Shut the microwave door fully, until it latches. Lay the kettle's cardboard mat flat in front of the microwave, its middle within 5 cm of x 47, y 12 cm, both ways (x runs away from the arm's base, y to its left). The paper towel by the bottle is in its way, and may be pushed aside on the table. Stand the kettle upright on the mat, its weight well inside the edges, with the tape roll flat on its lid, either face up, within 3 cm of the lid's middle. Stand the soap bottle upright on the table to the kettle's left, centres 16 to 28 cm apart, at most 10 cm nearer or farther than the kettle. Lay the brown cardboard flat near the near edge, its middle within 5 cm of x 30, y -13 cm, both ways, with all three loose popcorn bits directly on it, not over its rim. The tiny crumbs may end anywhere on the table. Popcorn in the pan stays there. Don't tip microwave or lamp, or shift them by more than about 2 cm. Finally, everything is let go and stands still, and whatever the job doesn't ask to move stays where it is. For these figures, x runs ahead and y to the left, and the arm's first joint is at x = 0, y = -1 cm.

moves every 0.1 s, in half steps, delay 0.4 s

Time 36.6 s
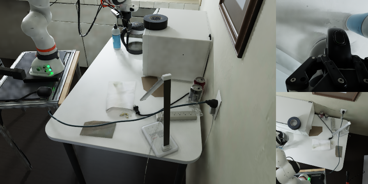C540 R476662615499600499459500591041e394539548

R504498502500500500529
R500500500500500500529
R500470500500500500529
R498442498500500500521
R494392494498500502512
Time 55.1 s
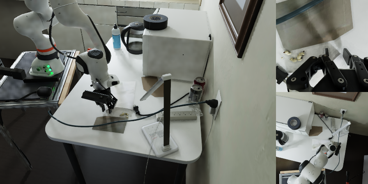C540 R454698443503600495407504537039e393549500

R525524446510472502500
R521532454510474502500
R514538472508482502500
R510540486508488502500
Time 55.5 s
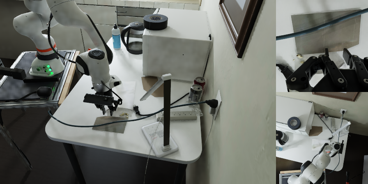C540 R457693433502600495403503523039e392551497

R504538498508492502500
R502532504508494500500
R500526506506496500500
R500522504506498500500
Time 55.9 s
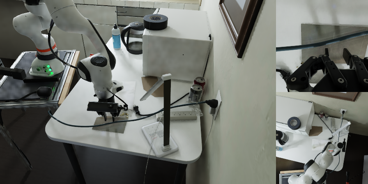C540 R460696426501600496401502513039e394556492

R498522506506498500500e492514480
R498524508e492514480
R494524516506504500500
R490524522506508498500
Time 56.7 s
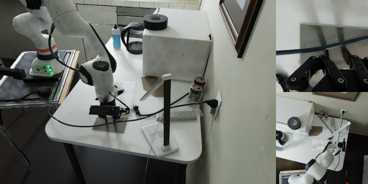C540 R460700425501600497401501511039e395559489

R467524566508516500500
R461524576508516502500
R457524582510516502500
R455524584510516502500
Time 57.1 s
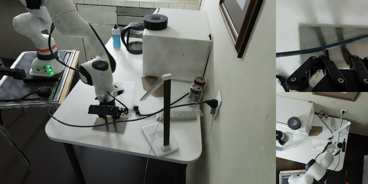C540 R460700425502600496401502516039e395558490

R453524583510518504500
R451524583510518504500
R451524581510518504500
R449524581510518504500
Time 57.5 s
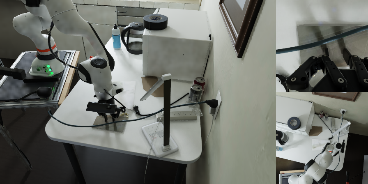C540 R459700429503600495403504522039e394556491

R449522579510518502500
R447522579510520504500
R447522579510520504500
R447522579510520504500
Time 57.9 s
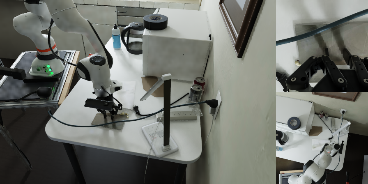C540 R457700434502600495404504529039e394554494

R447522579510518504500
R447522577508518504500
R445522577508518504500
R445520577508518504500
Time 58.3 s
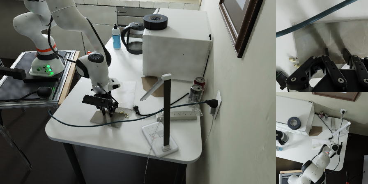C540 R454700439503600496407504536039e393551496

R445520577510520504500
R445520577510520504500
R445520577508518504500
R445520575508518504500
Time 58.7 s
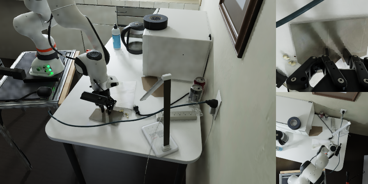C540 R452700444503600495409504542039e392549499

R449520565508514504500
R451520563508514504500
R451520561508514506500
R453520559508514506500
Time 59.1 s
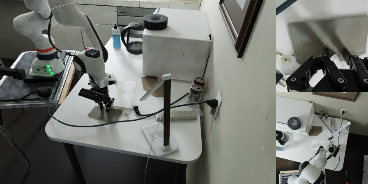C540 R449700449503600496413505549039e392547501

R455520556508510506500e492492506
R455518554508510504500e490492504
R455518554508510504500
R455518556508510504500
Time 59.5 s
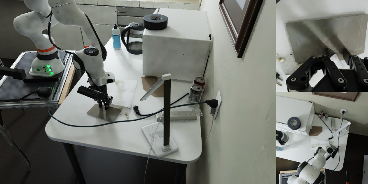C540 R447700453503600496415505553039e391546503

R457518556508510504500
R459518552508508506500
R463518548508504506500
R466518544508504506500
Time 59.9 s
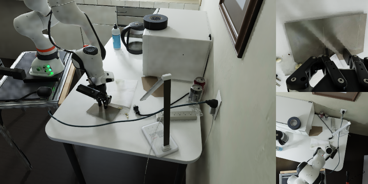C540 R446700455503600495418505557039e391545504

R468518542508502504500
R468518540508502504500
R468518540508502504500
R468518540508502504500
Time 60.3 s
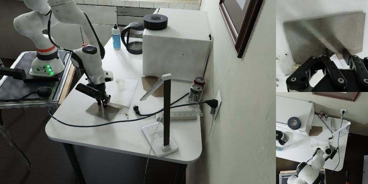C540 R445700457503600496419505559039e390544504

R468518540508502504500
R488482514504500502500
R508448490500498500500
R532448464504494504500
R553452443506488508500
R563466425510486510500
R567486417510482510500
R565504417512482512500
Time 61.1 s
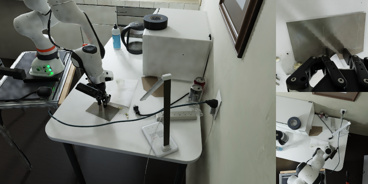C540 R446698456503600495419505558039e390544505

R561516419512482512500
R543522444510488508500
R524520468508492506500
R508518488508494504500
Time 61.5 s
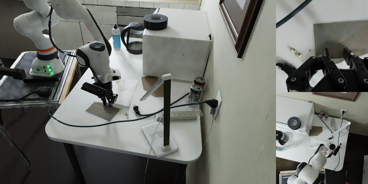C540 R456690446501600497415502553039e391545503

R498512500508496504500
R496506502508496502500
R494502504508496502500
R494502504506498502500
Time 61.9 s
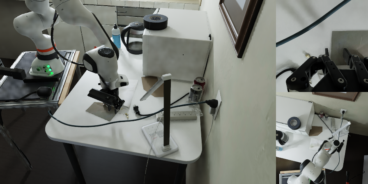C540 R463692438497600499413498549039e396551499

R494502506506498502500
R494502506506498502500
R494502506506498502500
R494502506506498502500
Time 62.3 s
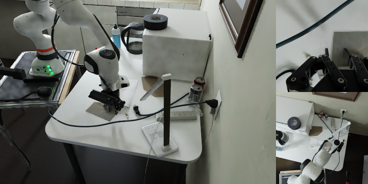C540 R463693437497600499413498549039e396552498

R494502506506498502500
R492502506506498502500
R494502506506498500500
R496502504
R498502504
R500502504
R500502504
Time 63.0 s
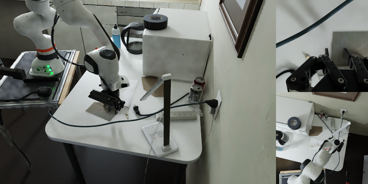C540 R463693437496600500413497548039e396552498

R500502504
hold
hold
hold
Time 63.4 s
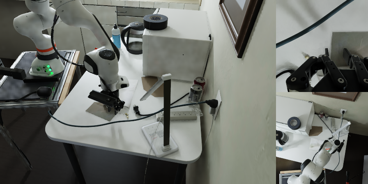C540 R463693437496600500412496548039e396552498

hold
R502518502
R502534502
R502542502
R504542500
R508536496
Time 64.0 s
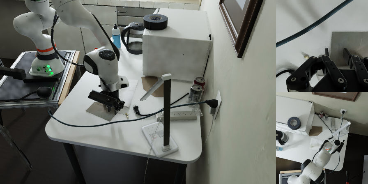C540 R462693438496600501412496548039e396553497

R510528494
R510524494
R510520494
R500500500500500500500
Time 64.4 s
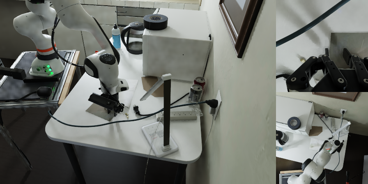C540 R461698438494600503412494547039e397555496

hold
hold
hold
R500506500
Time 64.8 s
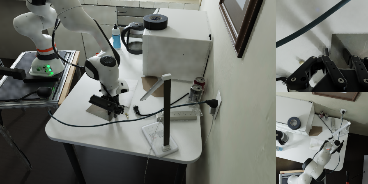C540 R461700438494600503412494547039e398556495

R500512500498500498500
R498514502
R496518504498502496500
R488518510
R482518514498506496500
R476518522498508498500
R468516528498510498500
R460516534498514498500
R452516541500516500500
R443516549500516502500
R439516553502516502500
R437516553502516502500
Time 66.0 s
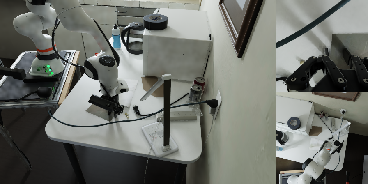C540 R461700438496600502413496549039e398556495

R435516553502516502500
R435516553500516502500
R435516553500516504500
R433516555500518504500
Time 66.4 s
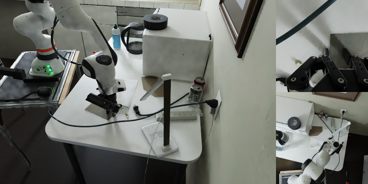C540 R459700441497600502415497553039e396554496

R433516555500518504500
R435516555500518504500
R435516555500518504500
R435514557500518504500
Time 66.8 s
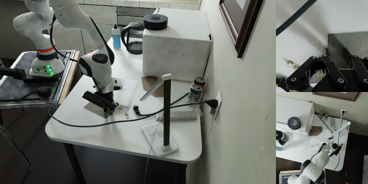C540 R454700445498600502418497558039e394551498

R435514557500518504500
R437514557500520504500
R437514557500520504500
R437514559500520504500
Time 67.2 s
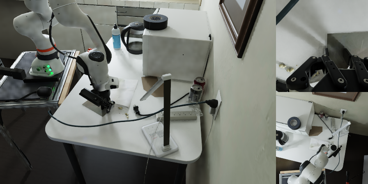C540 R450700448498600502422497563039e393549499

R437514559500520504500
R439514559500520504500
R439512559500520504500
R439512559500518504500
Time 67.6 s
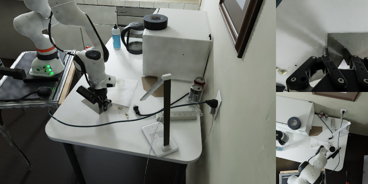C540 R446700452498600503427497568039e391547501

R441512561500518502500
R441512561500520502500
R441512561500520504500
R441512563500520504500
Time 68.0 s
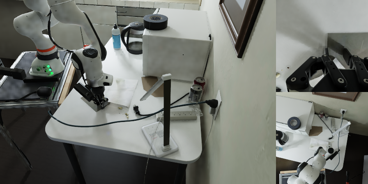C540 R442700456498600503432496573039e390545503

R443512563500520504500
R445512563500520504500
R445510563500520504500
R447510565500518504500
